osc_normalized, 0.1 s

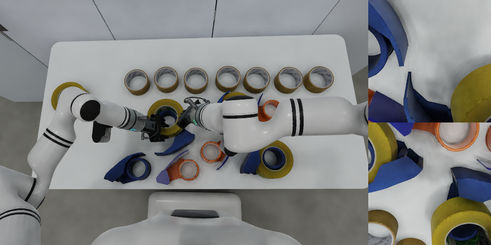R 352 46 179, 29 33 -90, -76 66 0, 0. L 319 115 89, 1 -44 -90, 100 0 1, 28. Camera 159 17 849, 24 4 -97, 1 -100 -4

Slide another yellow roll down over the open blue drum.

[0.000, 0.000, 0.000, 0.000, 0.000, 0.000, 1.00, -0.013, 0.000, -0.051, 0.000, 0.000, 0.000, 1.00]
